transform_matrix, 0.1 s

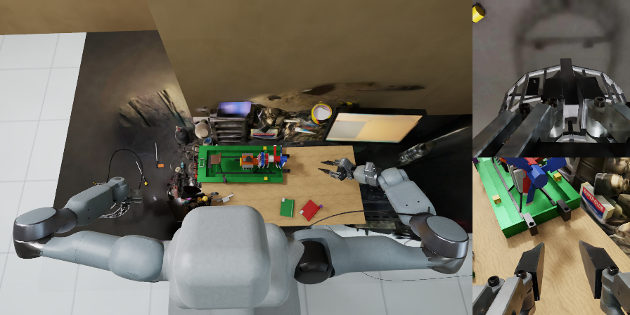R 357 -421 317, 38 71 -60, 88 -47 1, 34. L 246 540 129, -3 22 -98, -100 4 4, 10. Camera 60 -28 1460, 29 0 -96, -3 -100 -1
right matrix: 0.274 0.883 0.381 0.357 0.530 -0.469 0.707 -0.421 0.803 0.008 -0.596 0.317; gripper: 0.034
left matrix: -0.048 -0.998 -0.028 0.246 -0.975 0.040 0.218 0.540 -0.217 0.038 -0.976 0.129; gripper: 0.010

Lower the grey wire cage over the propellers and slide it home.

right matrix: 0.274 0.883 0.381 0.358 0.530 -0.469 0.706 -0.421 0.803 0.008 -0.596 0.317
left matrix: -0.043 -0.999 -0.010 0.269 -0.989 0.041 0.139 0.522 -0.138 0.016 -0.990 0.180; gripper: 0.000
